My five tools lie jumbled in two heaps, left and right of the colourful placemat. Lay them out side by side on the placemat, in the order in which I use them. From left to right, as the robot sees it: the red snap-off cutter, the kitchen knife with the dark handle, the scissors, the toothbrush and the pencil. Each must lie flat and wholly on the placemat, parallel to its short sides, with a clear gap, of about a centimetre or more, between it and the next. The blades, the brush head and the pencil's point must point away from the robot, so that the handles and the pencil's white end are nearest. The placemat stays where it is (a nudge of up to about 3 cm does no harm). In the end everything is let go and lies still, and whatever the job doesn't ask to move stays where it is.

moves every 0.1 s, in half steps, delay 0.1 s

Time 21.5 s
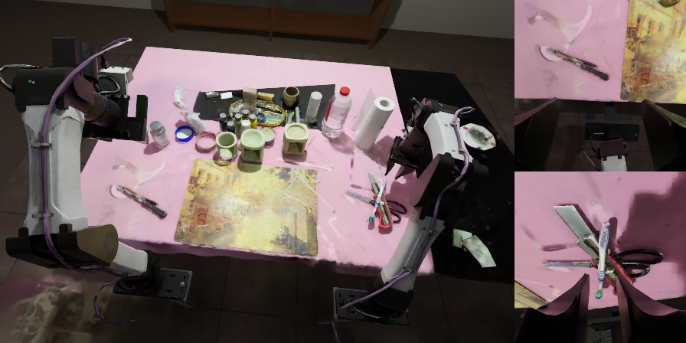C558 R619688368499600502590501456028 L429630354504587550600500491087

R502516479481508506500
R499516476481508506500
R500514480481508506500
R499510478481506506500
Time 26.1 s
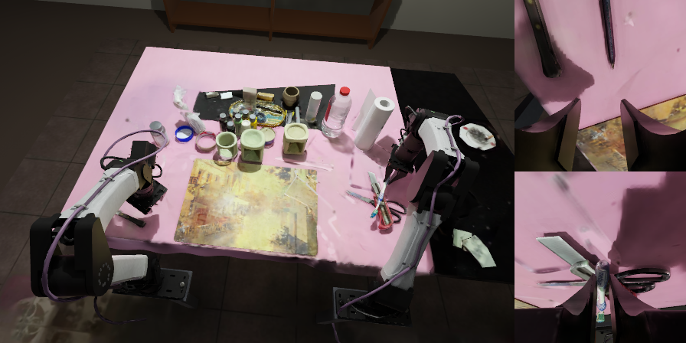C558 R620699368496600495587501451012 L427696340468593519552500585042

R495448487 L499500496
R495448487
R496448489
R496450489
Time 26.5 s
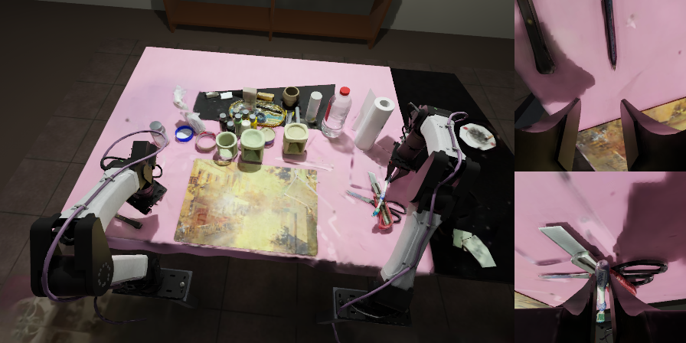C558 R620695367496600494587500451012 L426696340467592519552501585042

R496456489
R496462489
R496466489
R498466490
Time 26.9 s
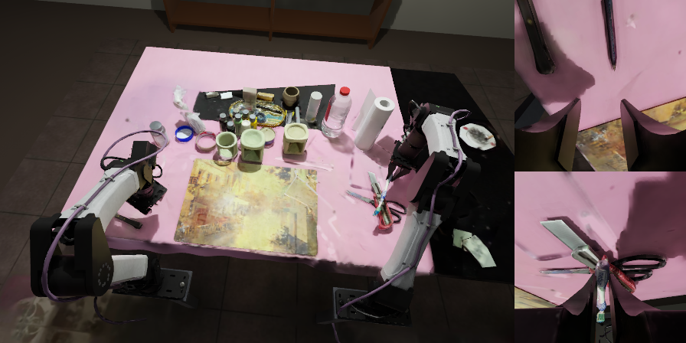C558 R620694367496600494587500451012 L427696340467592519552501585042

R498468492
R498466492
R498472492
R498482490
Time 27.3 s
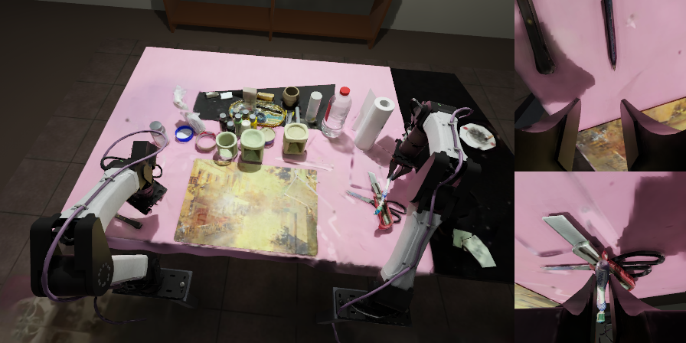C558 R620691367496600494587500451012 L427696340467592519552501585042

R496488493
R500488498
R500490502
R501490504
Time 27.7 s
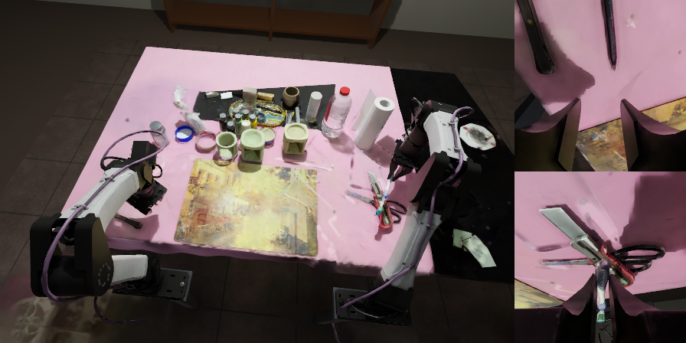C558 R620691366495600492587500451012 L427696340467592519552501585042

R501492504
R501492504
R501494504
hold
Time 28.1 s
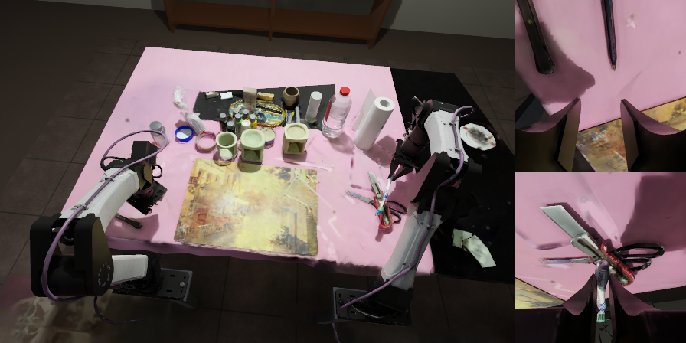C558 R620689366496600493587500451012 L427696340467592519552501585042

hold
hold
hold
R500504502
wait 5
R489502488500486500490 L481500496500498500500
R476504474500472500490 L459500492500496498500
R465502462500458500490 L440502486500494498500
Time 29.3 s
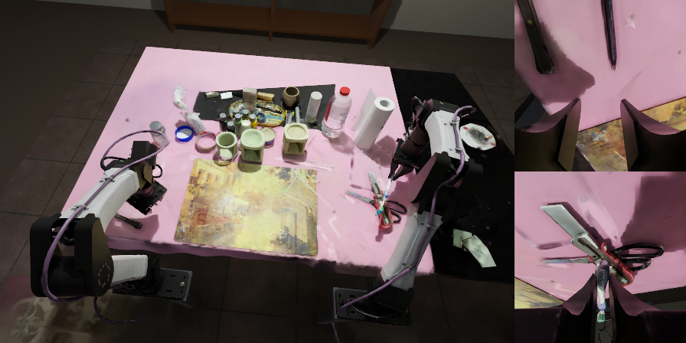C558 R619690364495600492589500453012 L425695339467592519551501586042

R457500464502446498490 L428506481497494497500
R456502475503440497490 L430510478497498495500
R458506478503438497490 L430512480497500495500
R463508479503438497490 L433512482499502494500
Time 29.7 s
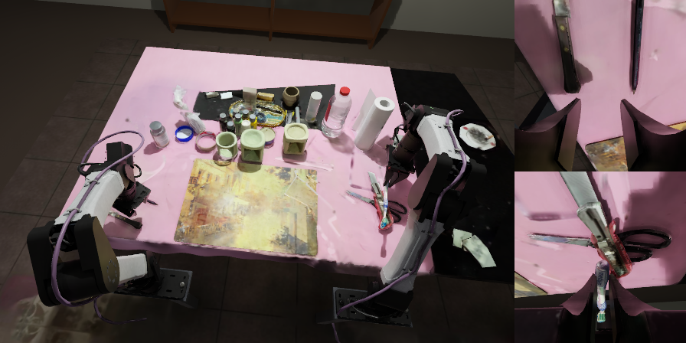C558 R612688358496600492596501473012 L414695337466593516545501589042

R465510479502438498490 L433512484499502494500
R465508481501438496490 L437514485499502494500
R464506483501438496490 L440514488498502492500
R463508481501438496490 L461512498499506494500
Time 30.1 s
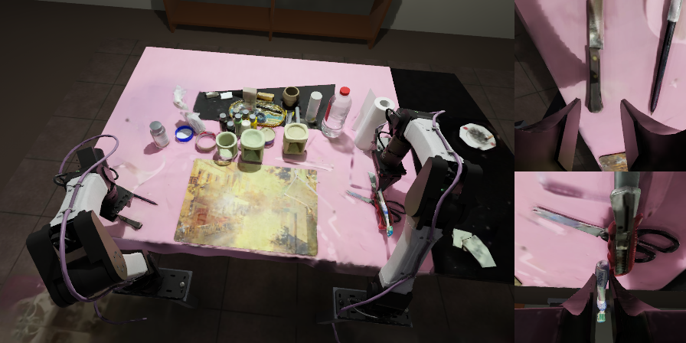C558 R604689353498600492600502505012 L402696332467593513540502591042

R465508481502438498490 L479506509501508496500
R465508481502440498490 L491500516503508497500
R465506481502440498490 L491500516506504499500
R463508481499438496490 L491500514
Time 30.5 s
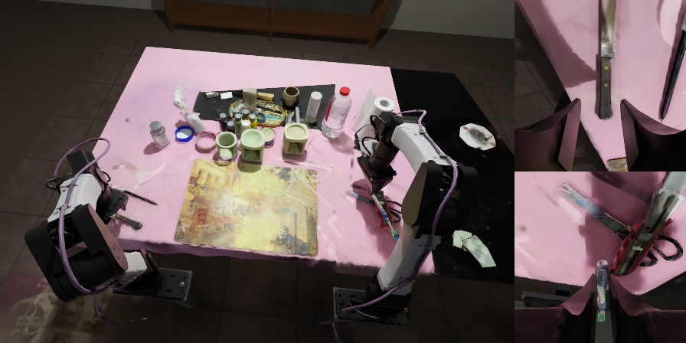C558 R598689350500600493596502529012 L400697331468594512542503591042

R463508481499438496490 L493500514
R463508481499438496490 L494500510
R465508479499440496490 L495500507
R465508479501440496490 L497500505
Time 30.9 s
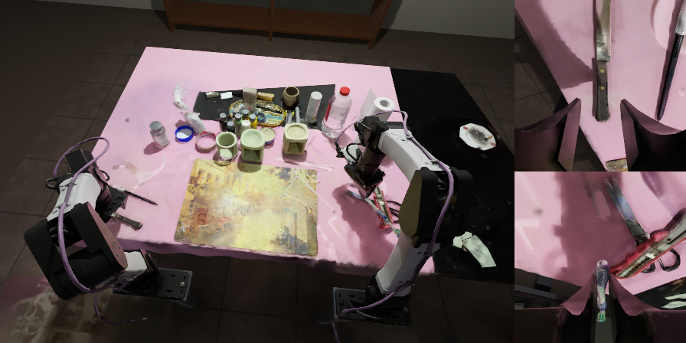C558 R591689346502600493583502555012 L399697333469594514543501590042

R465508481502440498490
R465508481500438498490
R464508483499438496490
R463510481499438496490
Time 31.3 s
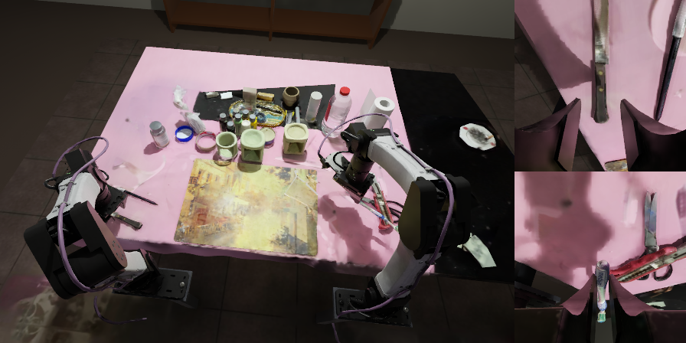C558 R584689342503600495562502579012 L399697333469594515543500590042

R463510479499440496490
R465508479499440496490
R465508481499440496490
R463508481499440496490
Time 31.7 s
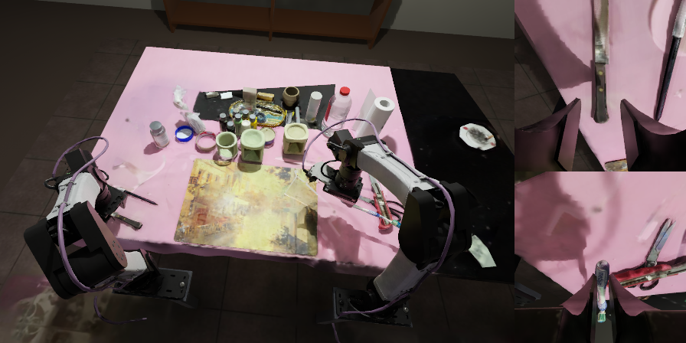C558 R577689339504600497537502593012 L399697333469594515543500590042

R463510481499440496490
R463510481499440496490
R463510479501440496490
R463510479501440496490
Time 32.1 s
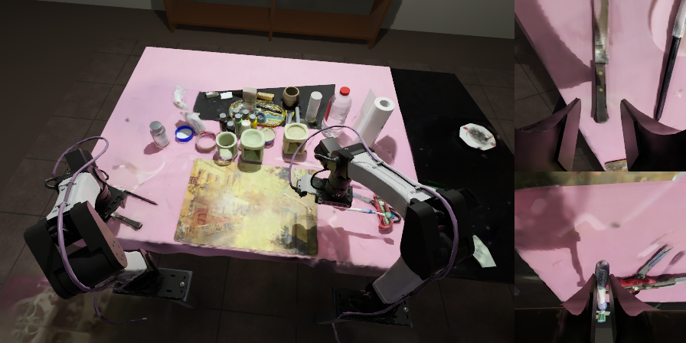C558 R571689335505600498509501600012 L399697333469594515543500590042

R463510479501440496490
R464510483499440496490
R464510483499440496490
R463510481499440496490
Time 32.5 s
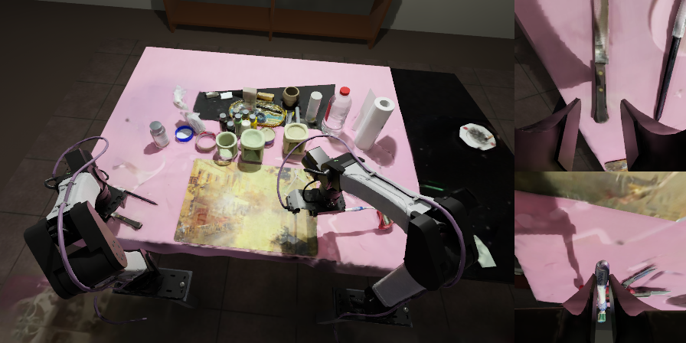C558 R564689332504600500481501598012 L399697333469594515543500590042

R461510480501440496490
R461510480501440496490
R461510480501440496490
R463510481501440496490
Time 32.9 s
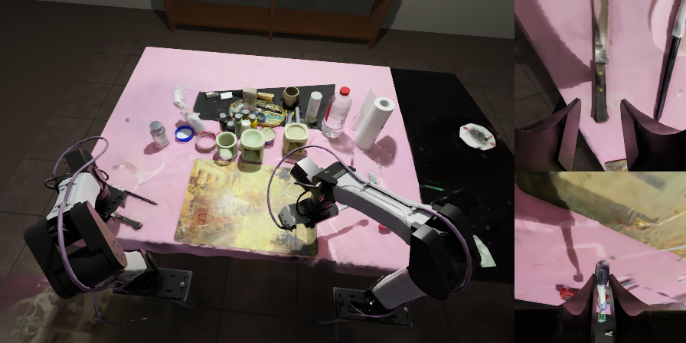C558 R558689329504600502457500591012 L399697333469594515543500590042

R463510481501440496490
R461510482501440496490
R461510480501440494490
R459512480501440494490
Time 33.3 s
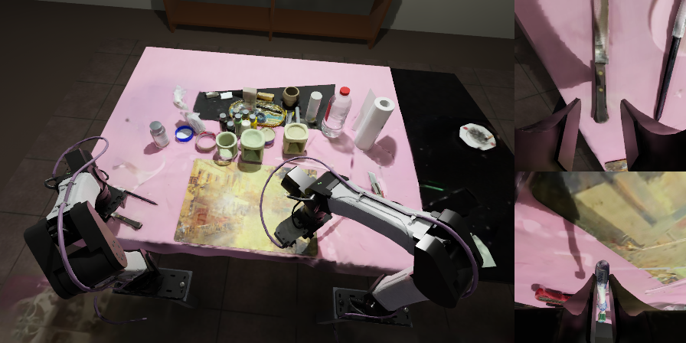C558 R551689325503600503431500573012 L399697333469594515543500590042

R461512480501440496490
R461512480501440496490
R461510480501440496490
R459514480501438496490
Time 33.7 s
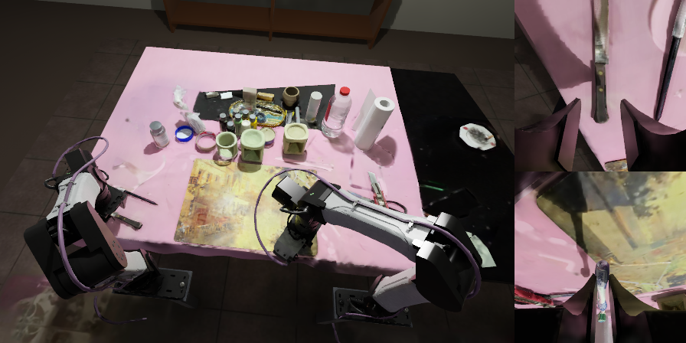C558 R544690322502600504414500551012 L399697333469594515543500590042

R458518478501438496490
R460536478501440496490
R463548479501444496490
R473546487501458496490
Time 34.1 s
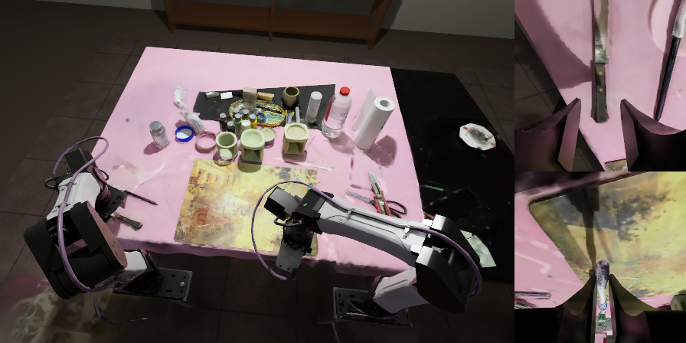C558 R539692319501600505404500529012 L399697333469594515543500590042

R483548496501472496490
R489552498499482496490
R495558497499486494490
R497558495496490493490
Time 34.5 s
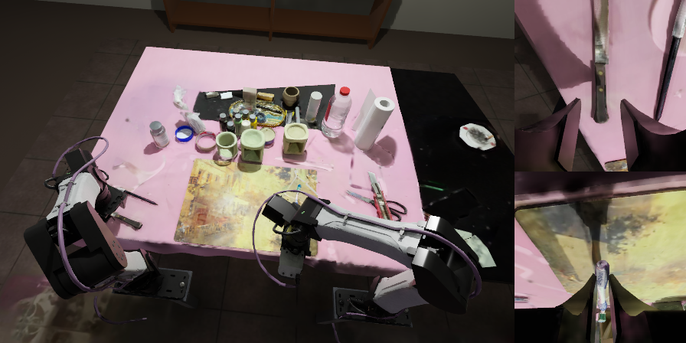C558 R536696318499600506401498516012 L399697333469594515543500590042

R497552495496490493490
R499548494496492493490
R501548494496492493490
R502548491496494493490
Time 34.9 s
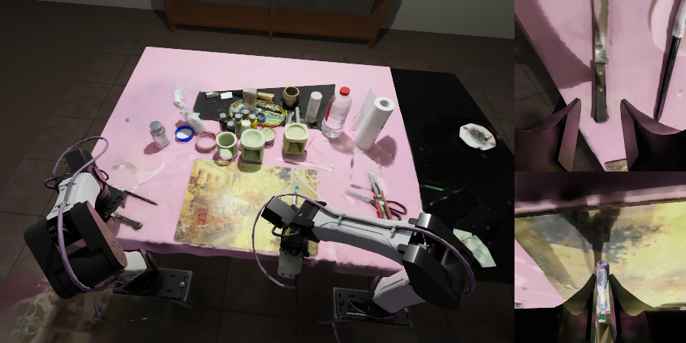C558 R535699319498600507401497515012 L399697333469594515543500590042

R502548491496494493490
R504546491496494493490
R504540491496494493490
R504534491496494491490
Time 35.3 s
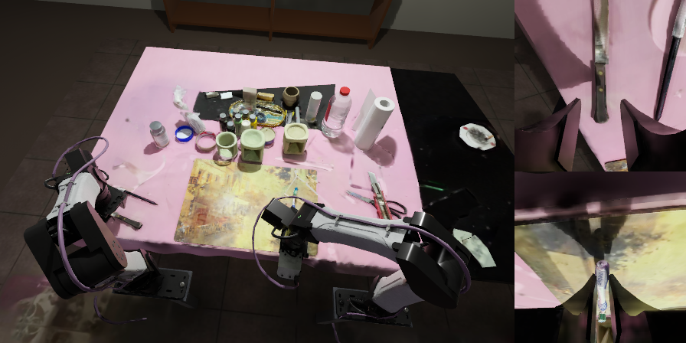C558 R535702319498600507401497515012 L399697333469594515543500590042

R504532491496494491490
R506532490496494491490
R507526492496494493490
R505514495499496494490
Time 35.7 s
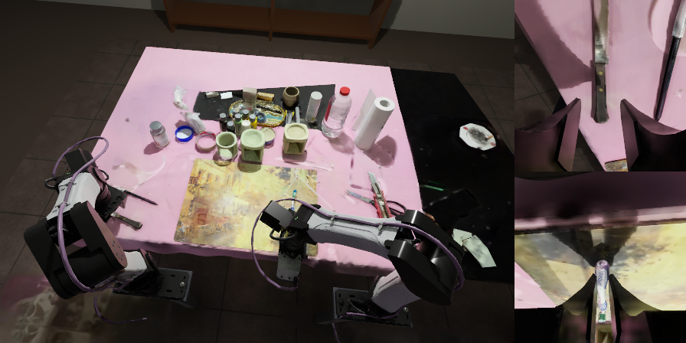C558 R536705318501600505401500513012 L399697333469594515543500590042

R502504500
hold
hold
hold
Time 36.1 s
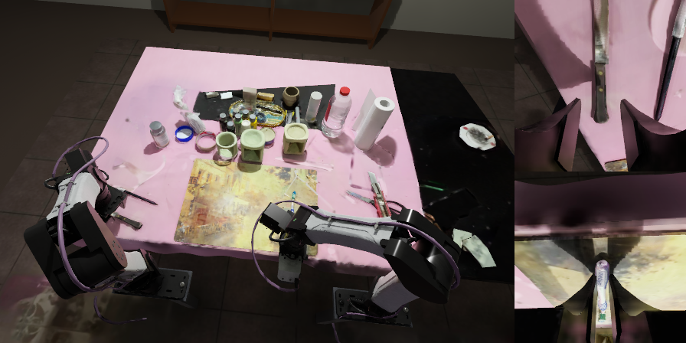C558 R536706318502600505401501512012 L399697333469594515543500590042

hold
hold
R500500500500500500522 L498520498
R500500500500500500522 L494538499
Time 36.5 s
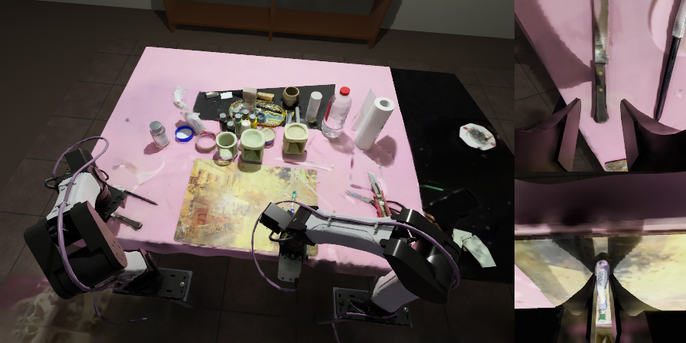C558 R536706318502600505401501512013 L399697333469594515543500590042

R500500500500500500519 L494556499
L497570497
R500472500 L500558498
R500446500 L497540503
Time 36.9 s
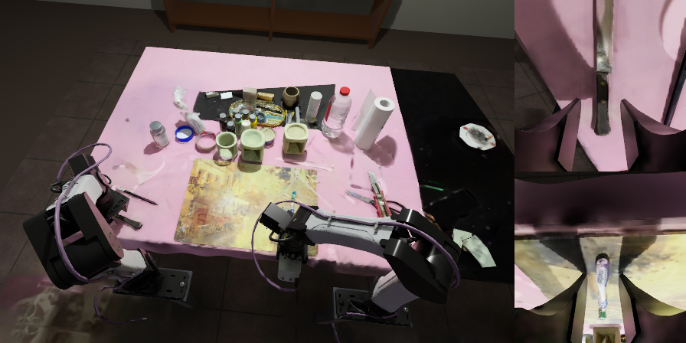C558 R536706318502600505401501512033 L399705332470595512542502591042

R504418501498506500500 L495524505505504503500
R509396504498512502500 L498518502
R516402501498514502500 L501518496
R535424501494528501500 L504518491
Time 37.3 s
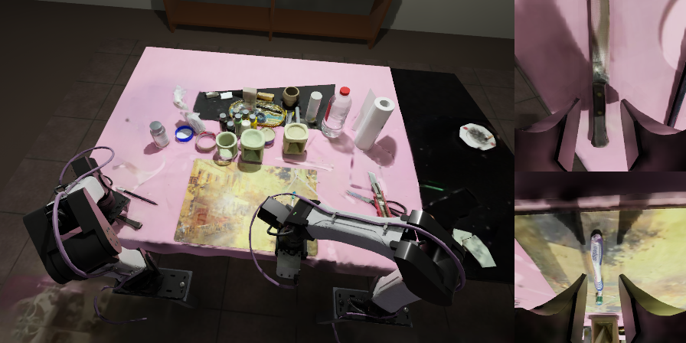C558 R534695319501600506401500512033 L397706334468594515542500591042

R553450501490544500500 L504516491
R562466505488556503500 L506516489
R559472506489560506500 L506516489
R552474505490562510505 L504512491
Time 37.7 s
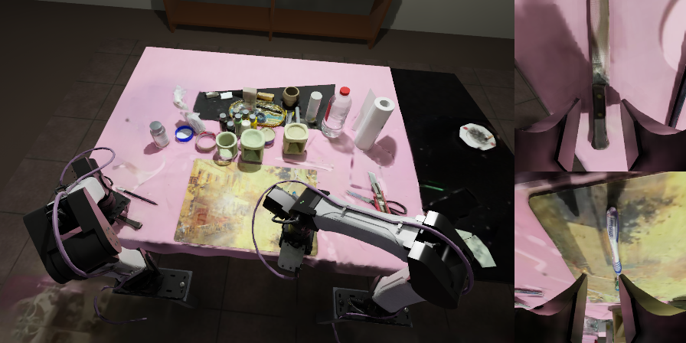C558 R541692321505600503404504528033 L398707334468594515543500590042

R548474504490562512505 L501506496
R546476504490562512500 L502506498498500500460
R544478503491562514500 L503506497498500500460
R542478503491562514500 L503506493498500498476
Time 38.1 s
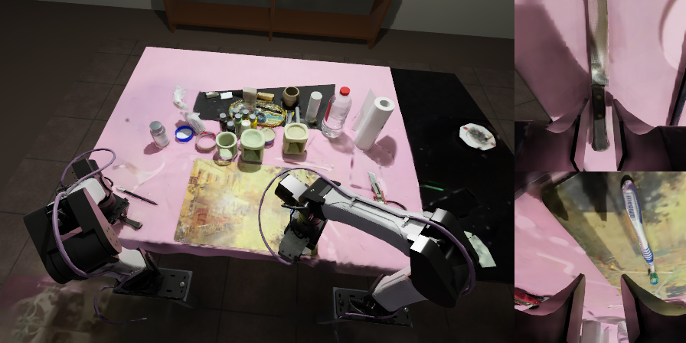C558 R549692323503600498416504553038 L398707334469594516544499590020

R542478503491562516500 L505506493496500499484
R542478503491562516500 L505506493496498499484
R542478503494562518500 L505506493496498499484
R539478502494562518506 L505484493
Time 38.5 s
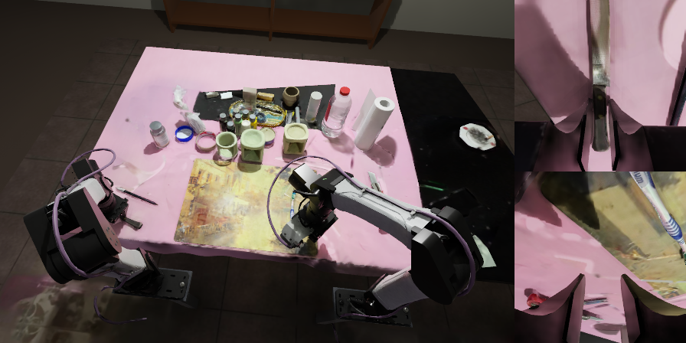C558 R556692326499600495434503575038 L398707334469594516544499590017

R539480500496562517506 L505462493
R537482500496560517505 L505432493
R535484501496558517500 L502404498
R522486497497546515500 L497406503
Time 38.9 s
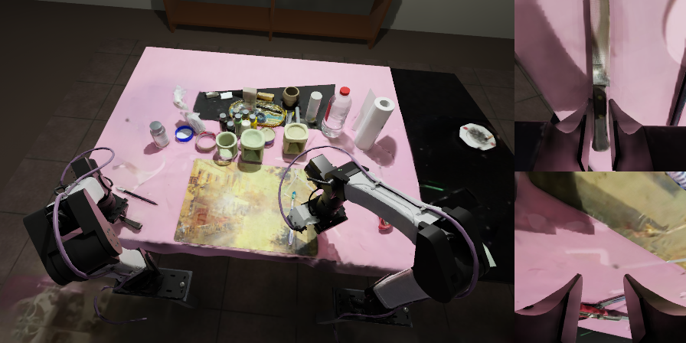C558 R563692328493600494457502590044 L398704333470594515544500590017

R522486499498546517500 L501434496
R525486501500550518500 L507466486
R534486507502558518500 L509480486
R535488509502560520500 L503478493
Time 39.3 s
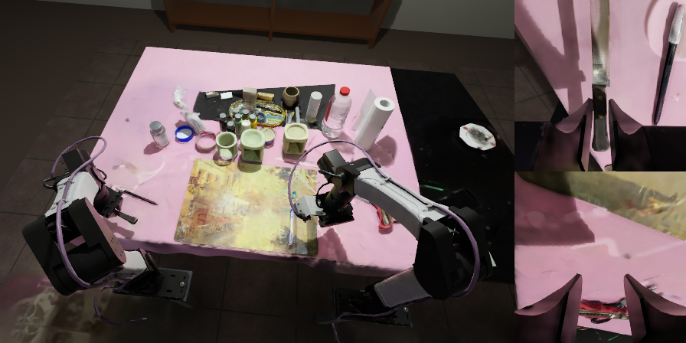C558 R568692329489599494477503597044 L398697334469594516544499590017

R531488512504560520500 L500476498
R530488514504560520500 L500476500
R530488514507560521506 L498476502
R530488516509562521506 L497482503
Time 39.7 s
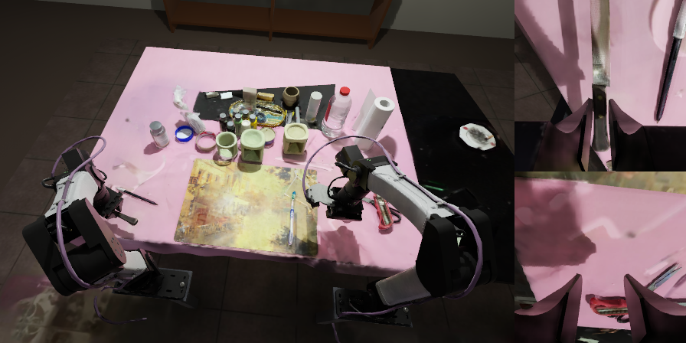C558 R576692331484599498504503600045 L398696333470594514544500590017

R530488516511562520505 L498490500
R529488518510560518500
R527486521512560518500
R529486522512560520500
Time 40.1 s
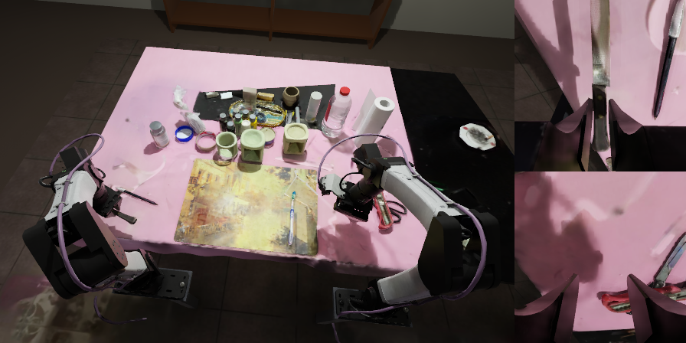C558 R583693334480598505535502594051 L398694333470594515544500590017

R529486522514560519500 L497500503
R532486524516562517500 L497500503
R530484524516560517505
R530484526518560517505
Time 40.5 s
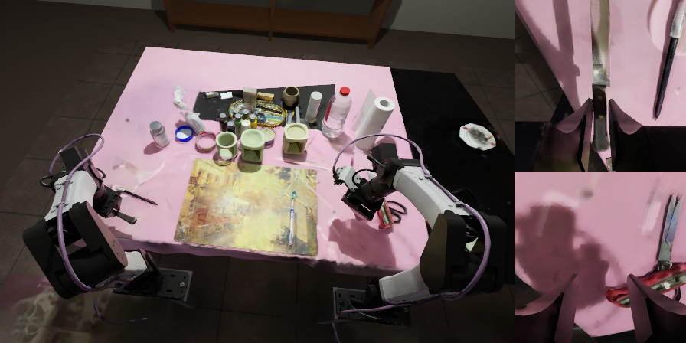C558 R589693336479597513557502582052 L398694333469594514543500590017

R533484528520560516500
R533484530519560514500
R533482532521562514500
R534480534521562512500
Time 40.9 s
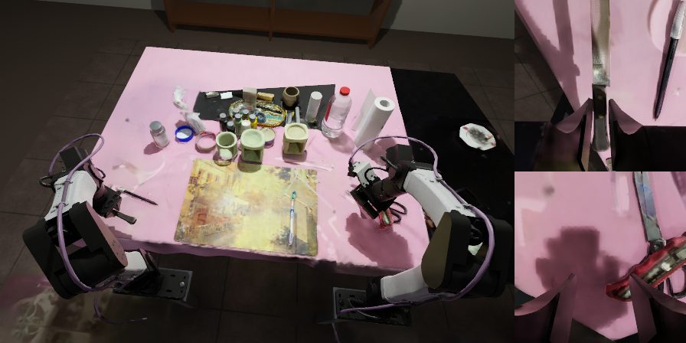C558 R596694337481596521577501564056 L398694333469594514543501590017

R538482533523562511500
R540480534523562509500
R544480533524562507505
R544478535524560505505
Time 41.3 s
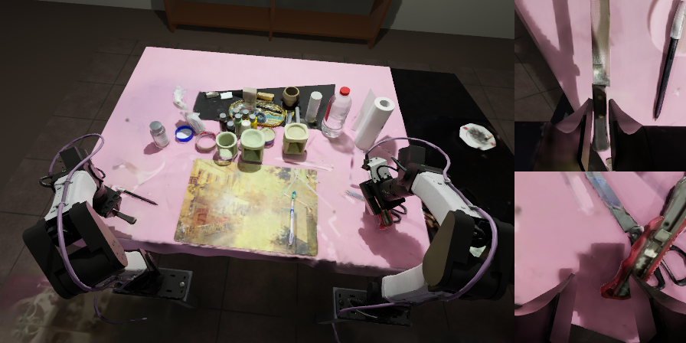C558 R602695341486594531593502537057 L398694333469594514543501590017

R535480529521546504500
R533478530521542502500
R533478528520540500500
R534480525518540500500
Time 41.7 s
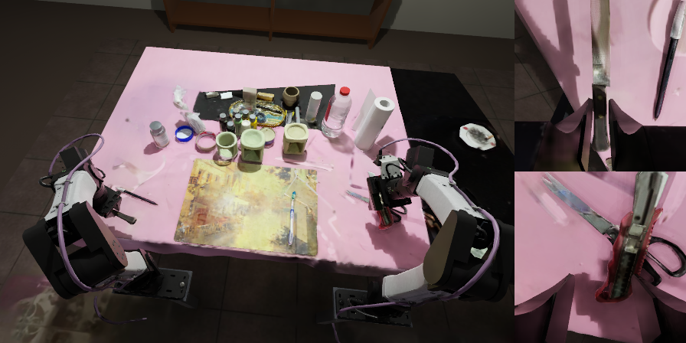C558 R606695343491593536598502521060 L398694333469594514543501590017

R531480522518534500500
R529480522518532500500
R527480521518530500500
R527480523518530498500
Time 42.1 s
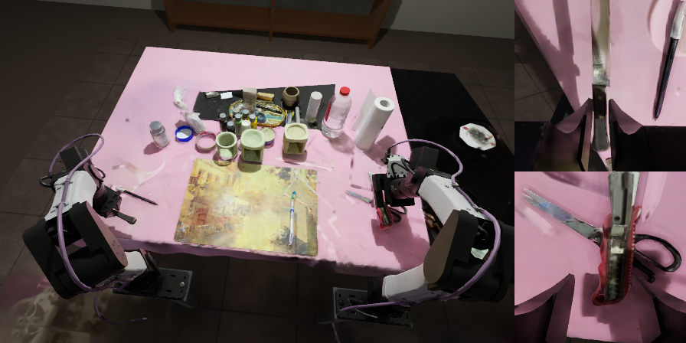C558 R609695344497592540600501507060 L398694333469594514543501590017

R529480522518530498500
R525480521516524499500
R520480518514520499500
R516480515514514499500
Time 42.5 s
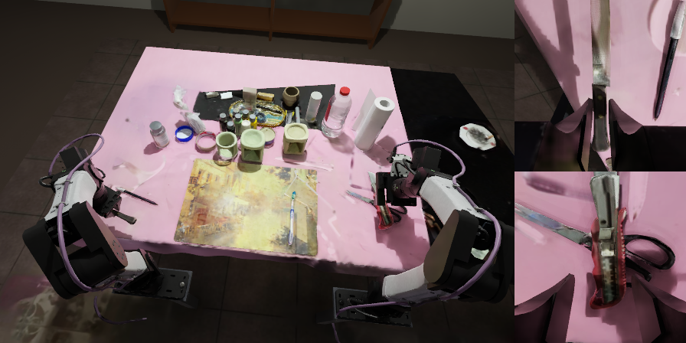C558 R611695345501591542600500498060 L398694333469594514543501590017

R512480516514512499500
R512482516514510499500
R511482514512510499500
R511482512512508499500
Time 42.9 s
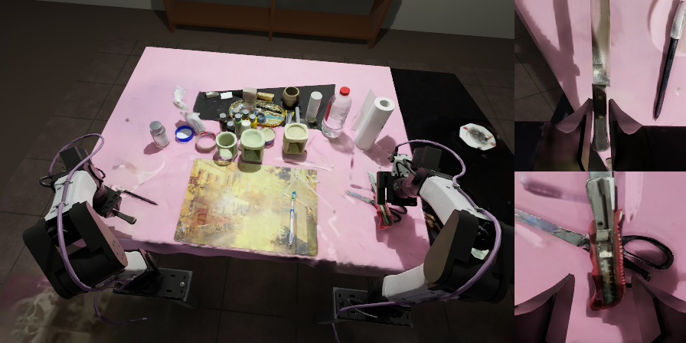C558 R612695346502590543600500495060 L398694333469594514543501590017

R506482509510504500500
R504488507506502501500
R499494504
hold
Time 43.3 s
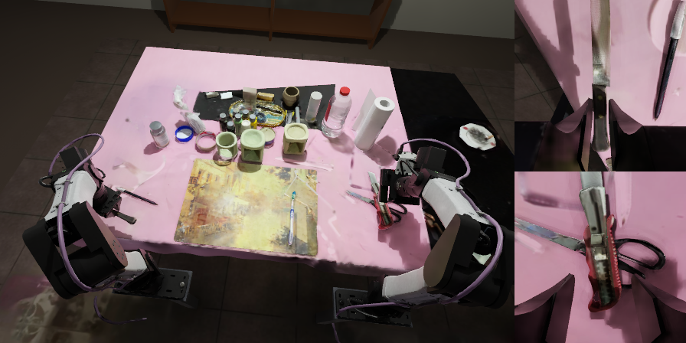C558 R613693347504588547600500493060 L398694333469594514543501590017

hold
R500518498499494504500 L523498501500508500490
R501536496498488509500 L546498502500516500490
R501554496498488509500 L570498503500526500490
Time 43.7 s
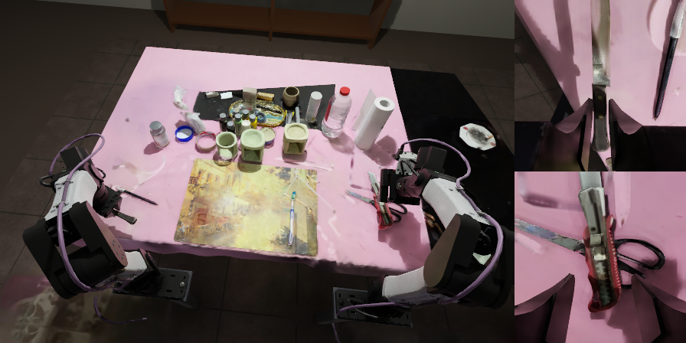C558 R614693347503588547600501492060 L400694334469594516546500589017

R495568495495486507500 L583498496502528500490
R489564498495486505500 L591504486498528498490
R492550502499488504500 L592508480496526499490
R495532505500490502500 L590510481494524499490
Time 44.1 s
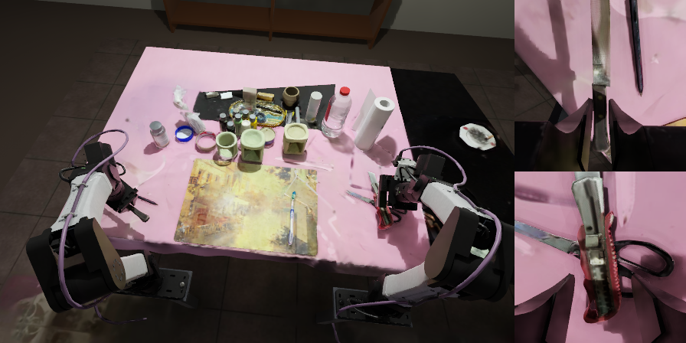C558 R614700346500589546600503494060 L413692338472593524562498578017

R495526505500490502500 L588510479494524499490
R494524501497490503500 L583508478494522499490
R493526497495492503500 L583508478494522501490
R493526495495492503500 L581510476496522501490
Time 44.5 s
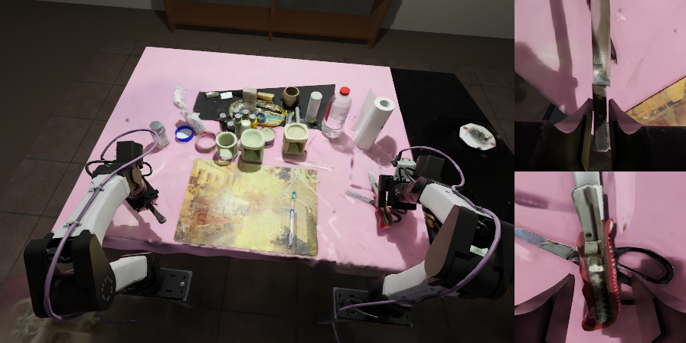C558 R614701347500588548600503495060 L428692338477593528575498566017

R493524495495492503500 L579510479496522501490
R492522493495492503500 L575508480496522501490
R492522493493492504500 L574508482497522503490
R492520493495494503460 L575506486495522503490
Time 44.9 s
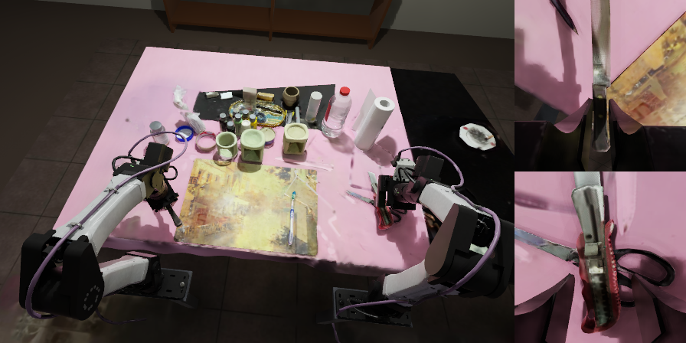C558 R614702347500588548600503496060 L441692337482593531584498554017

R495512495496496501460 L574504490497522503490
R497504497498496500460 L575500498498522502490
R498504498498498500460 L574496500500522502490
R498504498498498500460 L576498502500524502490
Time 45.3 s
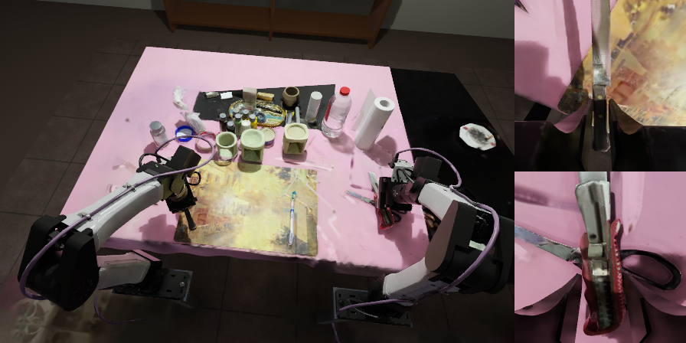C558 R613703347498588547600504498045 L456693336487594532593500538017

R498504498498500500460 L576498502500524502490
R498482498 L578498502500524502490
R500458498 L579496505502524502490
R500430498 L577496506502524500490
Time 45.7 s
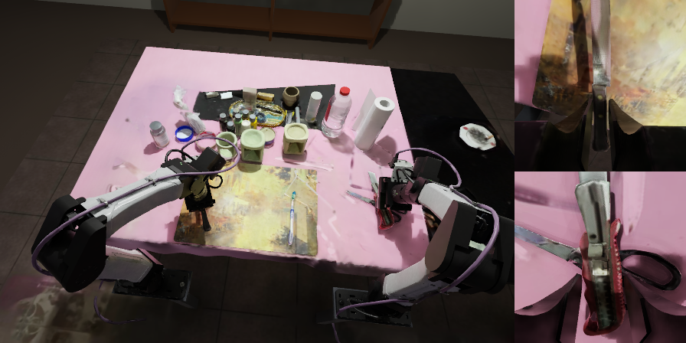C558 R613703346497589546600504498045 L470692336492594533597501522017

R500400502 L573498507502524500490
R504398509505500497490 L552500505502518500490
R502416508507500496490 L558500504502520502490
R500444500506502499490 L566498504502526500490
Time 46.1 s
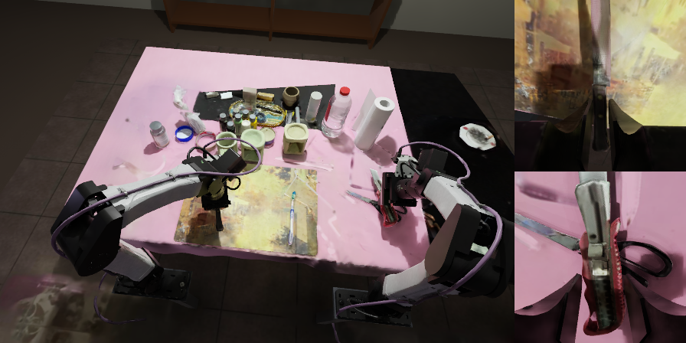C558 R614695347497590544600504499045 L479692337495594533599501512017

R497460497 L583500507502530500490
R500462502506502499490 L585504504502534500490
R501460506507502496490 L575522504502530500490
R504460509509502496490 L562536503502526500490
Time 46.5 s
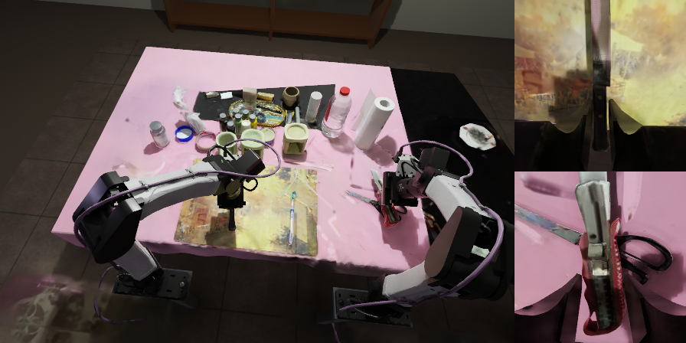C558 R613695345496591542600506498045 L492693338499594534600501498017

R504462511509502496490 L544536503502520498490
R504470511509502496490 L529536504502514498490
R501484506 L521534504503510495490
L515536501501510496490
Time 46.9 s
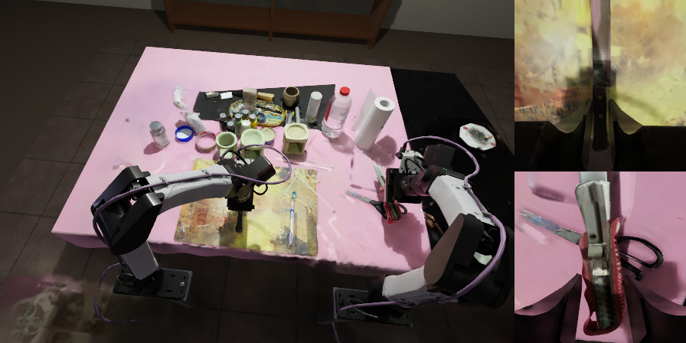C558 R613690347497589546600504499045 L496698338501594534600502493017

L507540494500508498490
L502538489498508500490
L500536490496508501490
L500534490496508501490
